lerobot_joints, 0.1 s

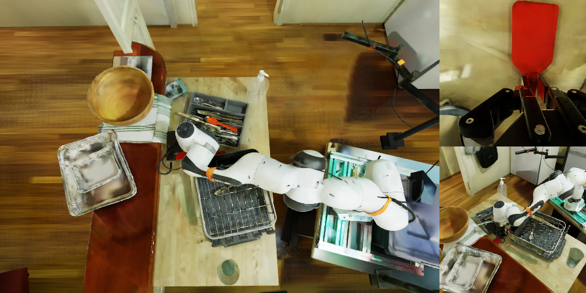R joints 16 65 -35 -57 35 116 147, 786 -37 15, 3 0 -100, 28 -96 1, 15. Camera 565 249 1239, 7 -28 -96, -97 -26 0
{"j1.pos": 16.4, "j2.pos": 65.4, "j3.pos": -35.0, "j4.pos": -57.5, "j5.pos": 35.4, "j6.pos": 115.7, "j7.pos": 147.4, "grip.pos": 18}

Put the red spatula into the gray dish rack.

{"j1.pos": 16.6, "j2.pos": 63.5, "j3.pos": -35.4, "j4.pos": -57.8, "j5.pos": 34.6, "j6.pos": 113.7, "j7.pos": 147.5, "grip.pos": 0}
